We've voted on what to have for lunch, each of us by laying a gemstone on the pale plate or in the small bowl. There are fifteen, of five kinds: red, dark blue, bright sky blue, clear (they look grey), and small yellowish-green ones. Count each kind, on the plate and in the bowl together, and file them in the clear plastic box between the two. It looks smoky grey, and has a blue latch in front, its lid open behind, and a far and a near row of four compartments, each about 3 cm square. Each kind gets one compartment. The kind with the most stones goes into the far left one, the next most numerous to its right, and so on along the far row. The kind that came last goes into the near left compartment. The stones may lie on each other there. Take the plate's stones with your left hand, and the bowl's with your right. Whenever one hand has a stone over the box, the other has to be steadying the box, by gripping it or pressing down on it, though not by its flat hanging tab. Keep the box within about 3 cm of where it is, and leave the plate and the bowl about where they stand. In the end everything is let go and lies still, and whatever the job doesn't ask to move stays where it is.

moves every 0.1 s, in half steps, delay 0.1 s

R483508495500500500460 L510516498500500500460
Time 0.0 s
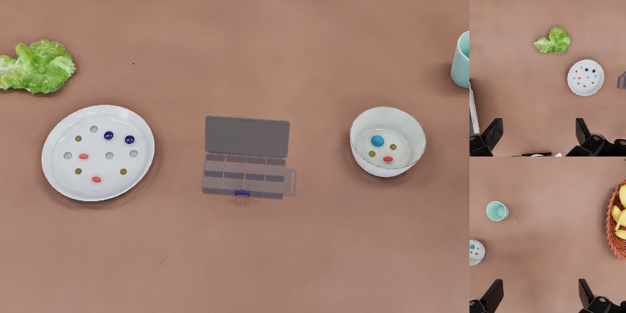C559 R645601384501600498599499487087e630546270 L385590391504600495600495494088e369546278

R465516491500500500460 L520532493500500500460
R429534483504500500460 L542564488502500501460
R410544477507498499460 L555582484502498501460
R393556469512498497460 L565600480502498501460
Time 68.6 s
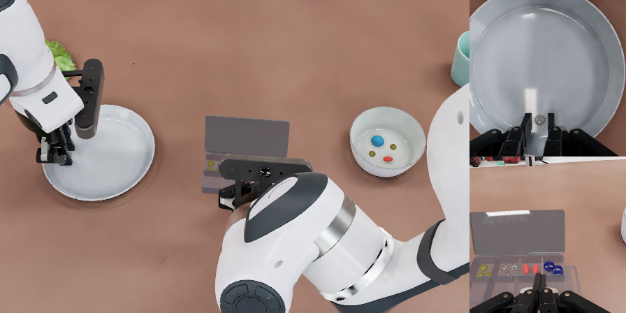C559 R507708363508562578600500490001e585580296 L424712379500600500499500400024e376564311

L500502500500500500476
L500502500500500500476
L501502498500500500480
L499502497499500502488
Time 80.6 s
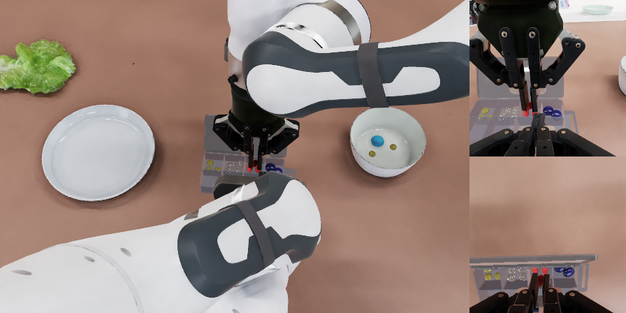C559 R504706369498598482599500489010e597601314 L506708364508550586600500490001e440589261

hold
hold
hold
hold
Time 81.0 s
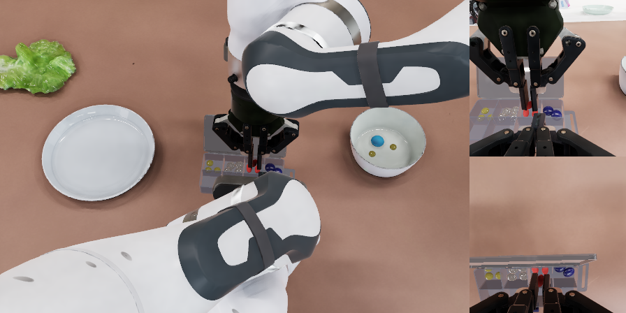C559 R504706369498598482599500489009e597601314 L506708364508550586600500491001e441589260

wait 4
R501500498500500500514
R501500498500500500511
R507484499500500500511
R516470498
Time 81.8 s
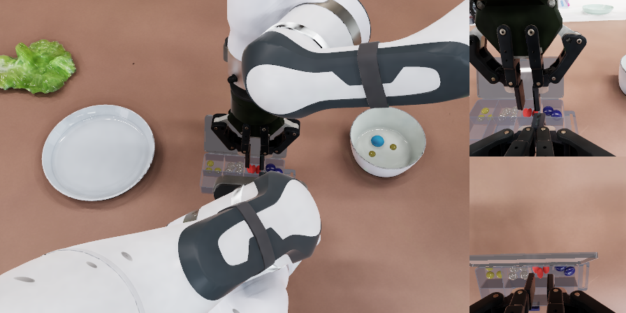C559 R504705369498598482599500489021e599597314 L506708364508550586600500490001e441589260

R552460496499512497500
R584464492498524495500
R613476496503546493500
R618484499508564491500
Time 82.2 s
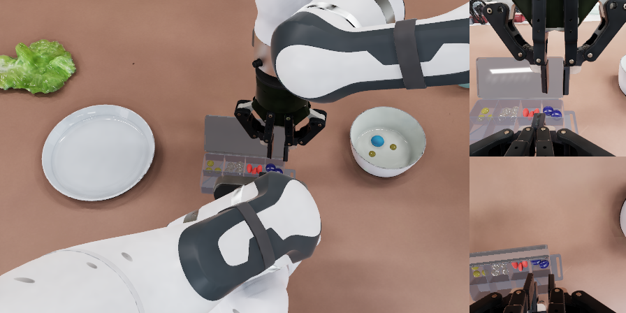C559 R522698370498599483593496464020e608584311 L506708364508550586600500490001e441589260

R614490503516568489500
R604492512519566491500
R590496519518556495500
R585502521515548496500
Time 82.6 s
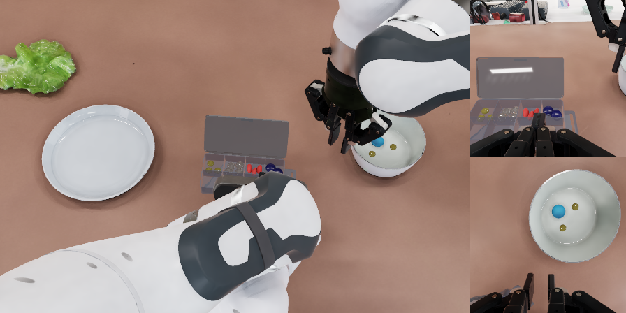C559 R541696372499600495571497429020e617571305 L506708364508550586600500490001e441589260

R567512522510536498500
R551518518507524499500
R524522510502512501500
R510520507
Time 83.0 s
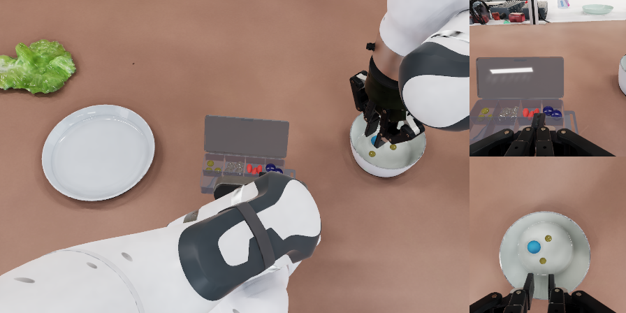C559 R553699376499600500555500417020e619567301 L506708364508550586600500490001e441589260

R499512502
R497506503
R498500504
hold
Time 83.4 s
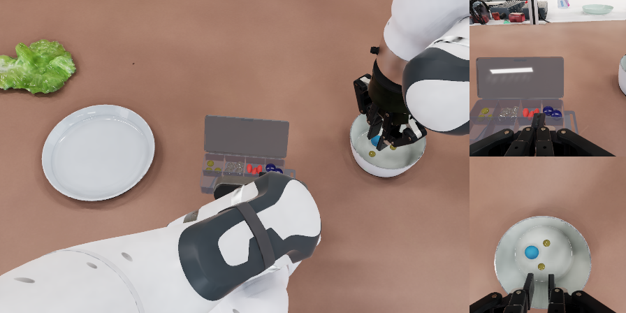C559 R553701376499600499555500417020e619569303 L506708364508550586600500490001e441589260

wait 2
R499518502
R499532502
R499540502
R498530504
R499518502
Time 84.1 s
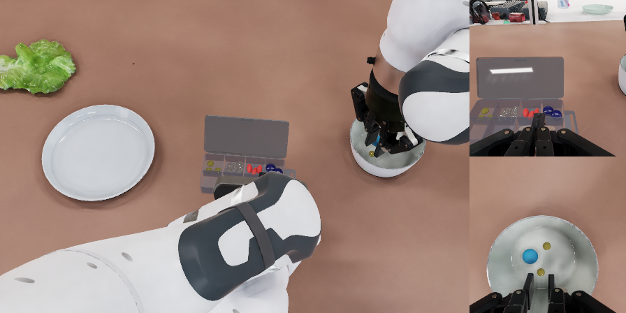C559 R553707376499600499555500417020e618571305 L506708364508550586600500490001e441589260

R497514501
R497516501
R498516504
R499514502
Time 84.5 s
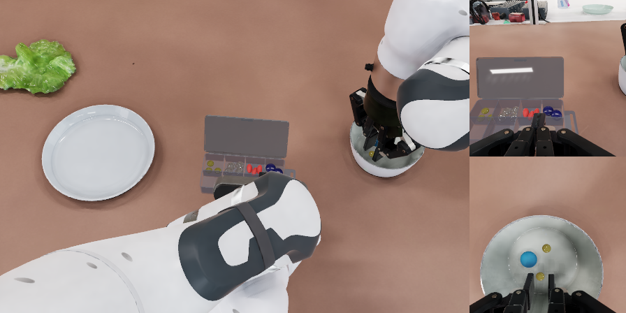C559 R553710376500600499555500417020e618573306 L506708364508550586600500490001e441589260

R499514502
R499508502
R499504502
hold
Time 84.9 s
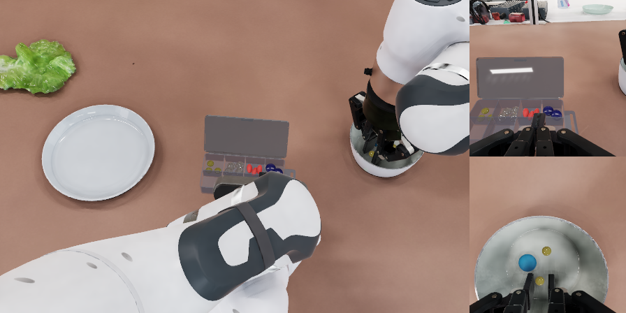C559 R553712376499600499555500417020e617574307 L506708364508550586600500490001e441589260

hold
hold
R500500500500500500479
R500500500500500500479
R498500499500500500482
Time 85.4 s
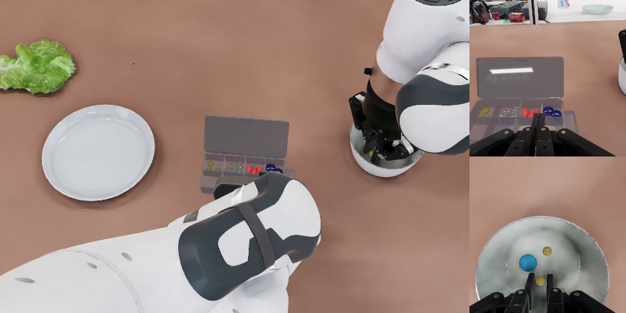C559 R553712376499600499555500417010e617573307 L506708364508550586600500490001e441589260

R500500500500500500490
R500480500500500500490
R500460500500500500490
R497428497
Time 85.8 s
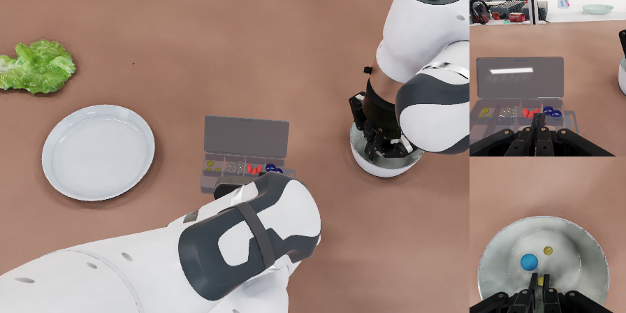C559 R552706377500600500555500417010e618570304 L506708364508550586600500490001e441589260

R493412491497496501490
R469432480495484502490
R447460471492476503490
R408498460488462508490
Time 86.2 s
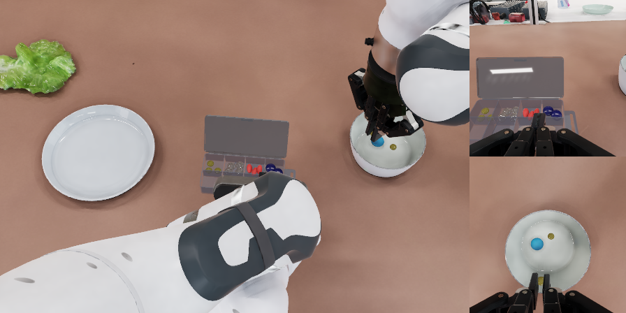C559 R544695373498600497566499425010e616569302 L506708364508550586600500490001e441589260

R387512460486450512490
R372520473485442515490
R371520490487438516490
R373514513490440513490
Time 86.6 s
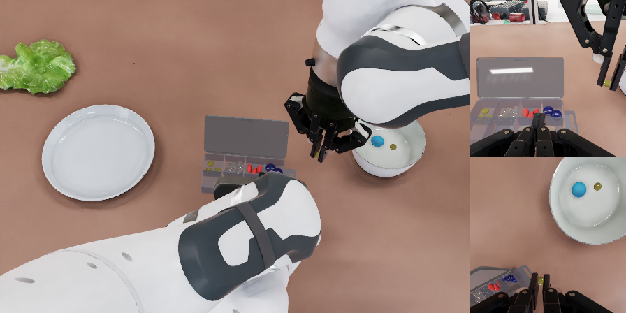C559 R519698368491599486592502460010e607581308 L506708364508550586600500490001e441589260

R371510521495444511490
R378506521499456506490
R390506518500468504490
R420516518499484502490
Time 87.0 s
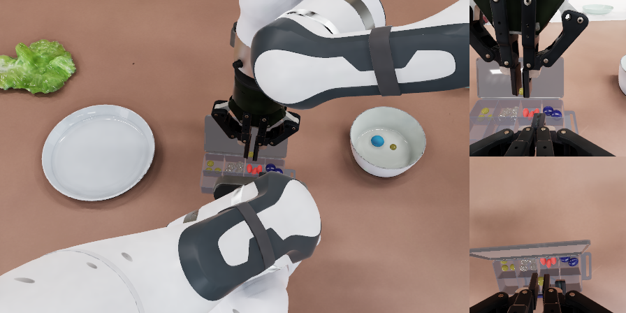C559 R497700370491598483599507487010e595597312 L506708364508550586600500490001e441589260

R439526515
R469530511
R487524505
R499508502
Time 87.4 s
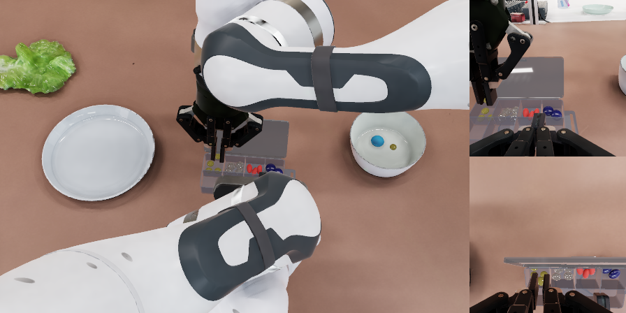C559 R489706372491598483599507488010e585610311 L506708364508550586600500490001e441589260

hold
hold
hold
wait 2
R500498500500500500514
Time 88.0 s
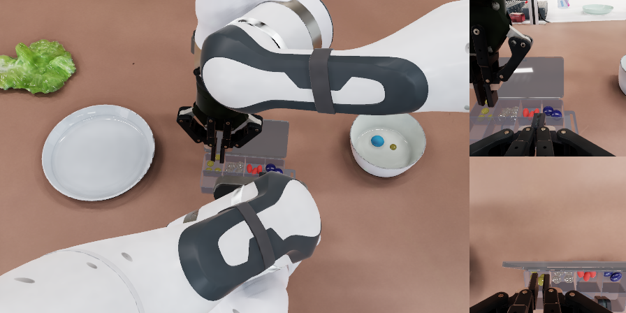C559 R489706372491598483599507488010e585611310 L506708364508550586600500490001e441589260

R500498500500500500511
R512482498500500500511
R521466496
R568462488499514497500
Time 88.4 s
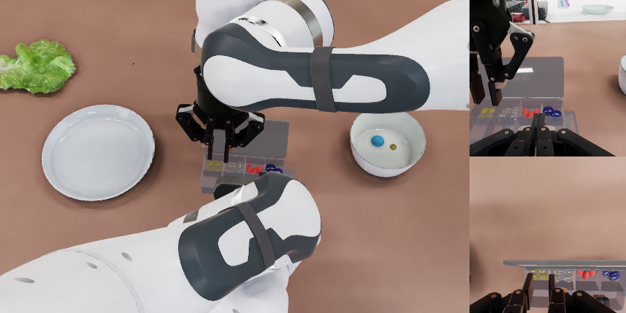C559 R492702372492598483599506487020e591603311 L506708364508550586600500490001e441589260

R606472482498526495500
R637490476497552492500
R641492476498572490500
R631492484502582486500
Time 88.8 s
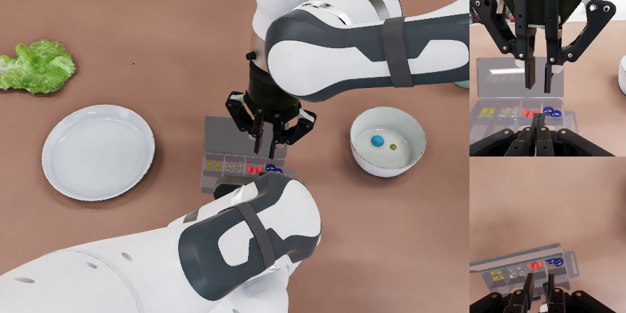C559 R515698370491598483589500454020e603585309 L506708364508550586600500490001e441589260

R624490495508586482500
R618490514512584483500
R617492522513584484500
R615498532512576488500
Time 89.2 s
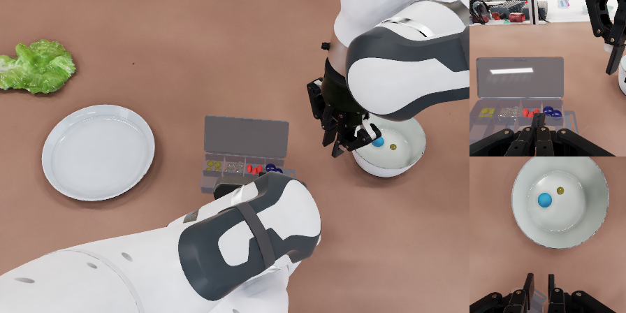C559 R540696372496600493543496410020e612569301 L506708364508550586600500490001e441589260

R609502536511566490500
R587510531509546495500
R570518526505530498500
R538522514502516501500
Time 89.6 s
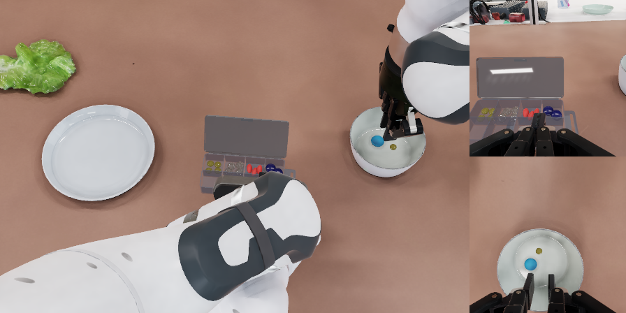C559 R559698379500600499508499400020e614564297 L506708364508550586600500490001e441589260

R520522509
R503514503
R501506503
hold
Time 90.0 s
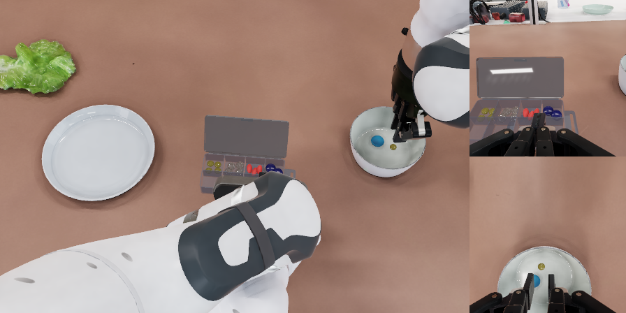C559 R562700380499600500506500400020e615565298 L506708364508550586600500490001e441589260

hold
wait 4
R500518500
R500532500
R499540502
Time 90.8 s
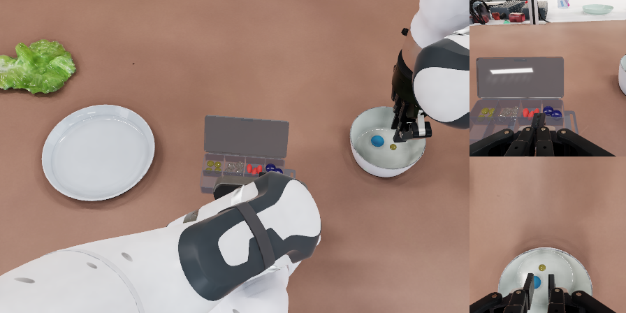C559 R562703380500600500506500400020e614565299 L506708364508550586600500490001e441589260

R498530504
R500518504
R499514502
R499516502
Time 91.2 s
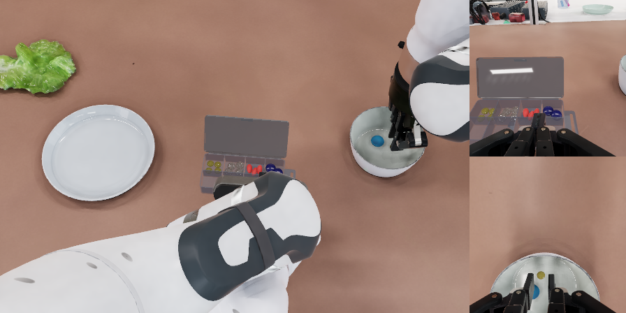C559 R562708380499600500506500400020e614568301 L506708364508550586600500490001e441589260

R498516504
R498516504
R497516503
R499510502
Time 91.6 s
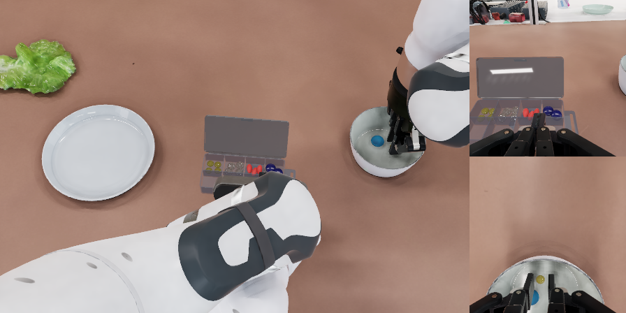C559 R562711380499600500506500400020e613569302 L506708364508550586600500490001e441589260

R499504502
hold
hold
hold
R499500502500500500479
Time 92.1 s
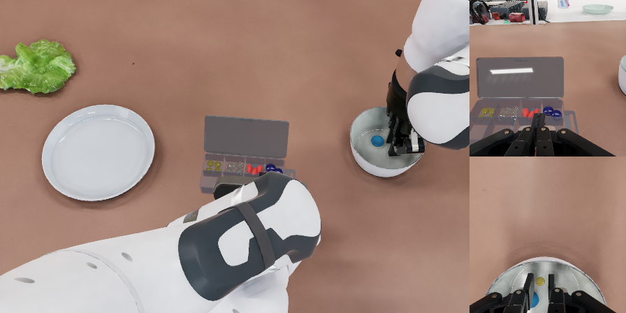C559 R562712380499600500506500400020e613570303 L506708364508550586600500490001e441589260

R499500502500500500479
R500500500500500500482
R498502499500500500490
R498482499500500500490
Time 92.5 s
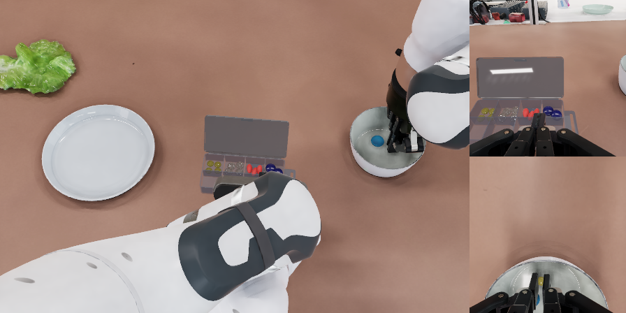C559 R562711380499600500506500400009e613569302 L506708364508550586600500490001e441589260

R498462499500500500490
R497430497
R493412491
R466432479497484503490
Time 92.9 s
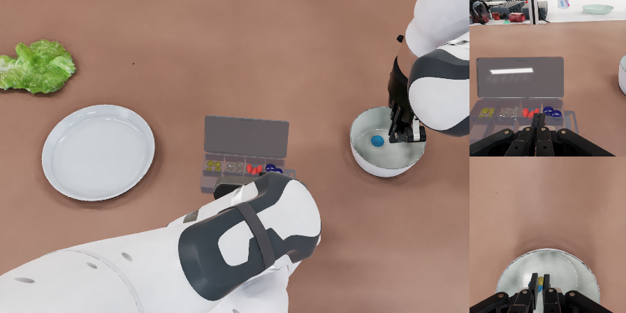C559 R561700380500600501506501400009e613566299 L506708364508550586600500490001e441589260

R440458468494468504490
R403494458491448507490
R389504459487432510490
R381512464488424512490
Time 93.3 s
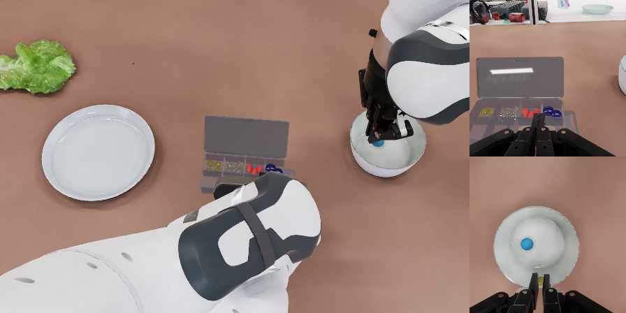C559 R543695372497600494542496409009e611566298 L506708364508550586600500490001e441589260

R387514473489422515490
R387516489493420517490
R382514497493420517490
R375510512496424514490
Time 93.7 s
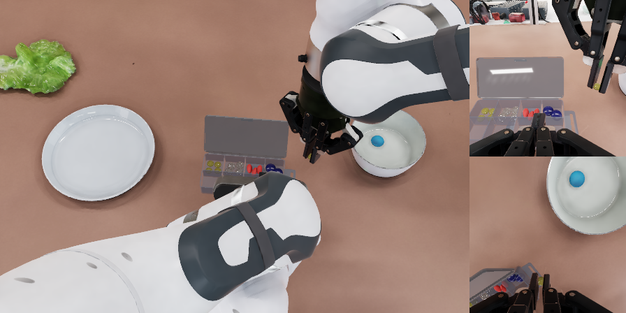C559 R519699368491599485586500449009e604578305 L506708364508550586600500490001e441589260

R374508515502428512490
R381506518503448508490
R393508515502466505490
R424516515499484502490
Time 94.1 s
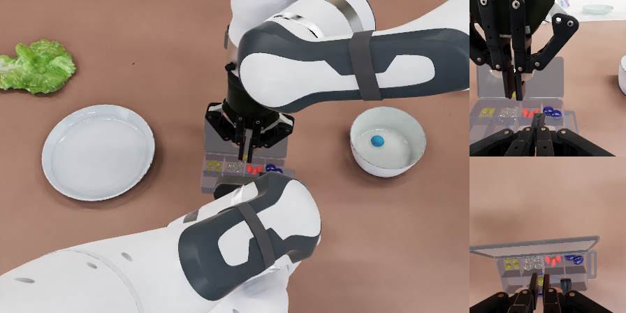C559 R495701369491598483599506486009e591597310 L506708364508550586600500490001e441589260

R442524512
R471526507
R485522504
R498508504
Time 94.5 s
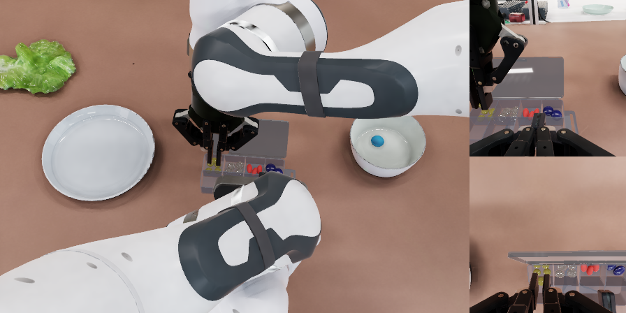C559 R487706371492598483599506488009e582609309 L506708364508550586600500490001e441589260

R500498504
R497496501
hold
hold
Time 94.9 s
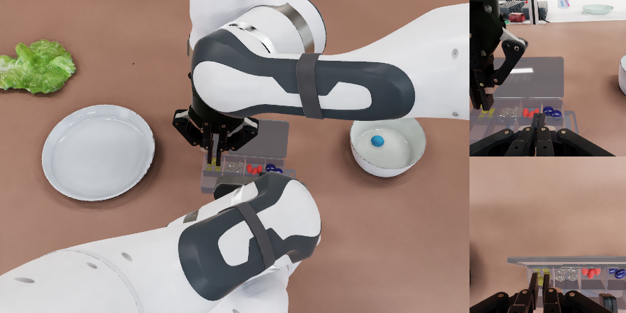C559 R487706371492598483599506488009e582610309 L506708364508550586600500490001e441589260

hold
hold
R500498500499500502521
R500500500499500502521
R509484499500500500521
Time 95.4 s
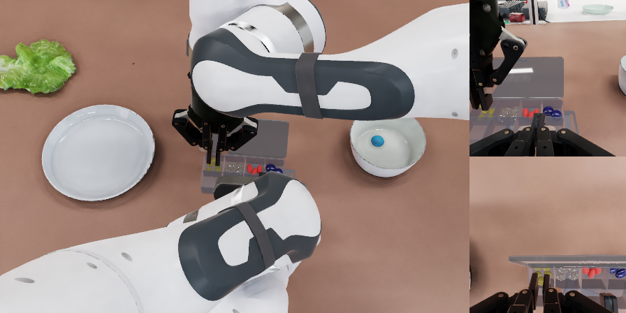C559 R487706371491598482599507488019e583609309 L506708364508550586600500490001e441589260

R519468497500500500512
R560460493502496501500
R597468487501494503500
R628486481500486504500
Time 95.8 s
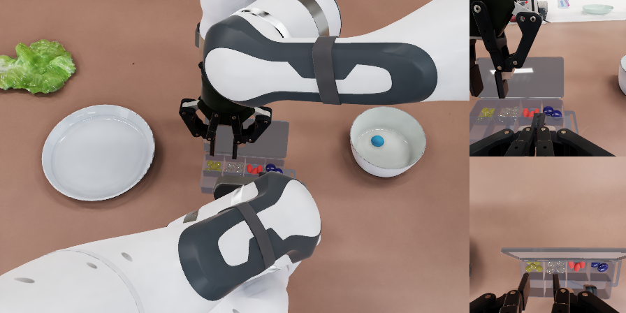C559 R498700371492598483599506491031e590598309 L506708364508550586600500490001e441589260

R631492480502478505500
R627490487510474502500
R627486494516472498500
R627484513518472495500
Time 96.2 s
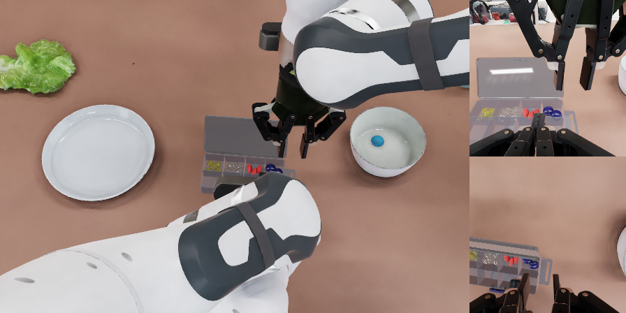C559 R528697370495599489599506512031e609578307 L506708364508550586600500490001e441589260

R623488529518472495500
R607496546515476496500
R596502546513480495500
R571510537508486497500
